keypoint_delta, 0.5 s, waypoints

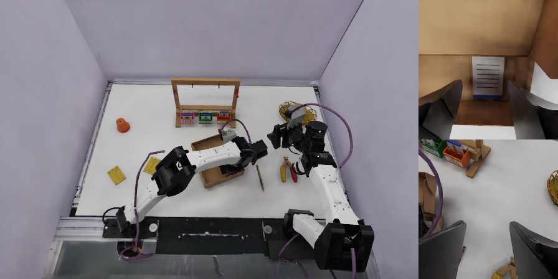R 268 773 476, -40 42 82, 90 0 43, 56. L 92 933 405, -21 87 45, 93 3 37, 63. Camera 974, 1 87 50, 100 -1 0

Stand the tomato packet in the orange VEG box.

R501501500494499498502499502 L496509508503498500511503504
